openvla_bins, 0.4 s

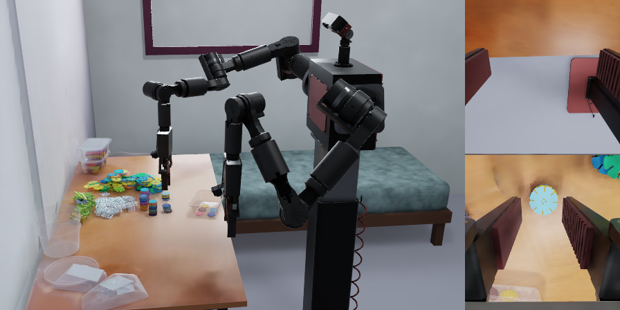R -257 113 1997, -2 94 34, 7 -33 94, 36. L -8 212 1487, -4 93 35, -10 -35 93, 86. Camera 855, 0 -94 -34

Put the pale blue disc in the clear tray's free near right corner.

127 134 130 129 121 125 114 128 128 128 128 128 128 255
